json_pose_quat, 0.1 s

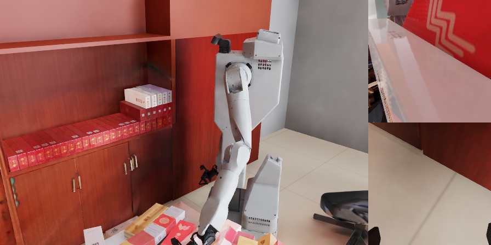R 291 -317 -237, 74 1 -67, 1 -100 0, 89. L 160 958 69, 62 64 -46, -32 -33 -89, 78. Base. Camera -183 1995 1138, 24 -91 -34, -97 -26 0
{"right": {"position": [0.291, -0.317, -0.237], "rotation": [0.002, -0.914, -0.004, -0.407], "gripper": 0.089}, "left": {"position": [0.160, 0.958, 0.069], "rotation": [0.481, -0.792, 0.322, -0.194], "gripper": 0.078}, "base": [0.000, 0.000, 0.000]}

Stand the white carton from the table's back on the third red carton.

{"left": {"position": [0.169, 0.957, 0.084], "rotation": [0.499, -0.777, 0.322, -0.207], "gripper": 0.063}}
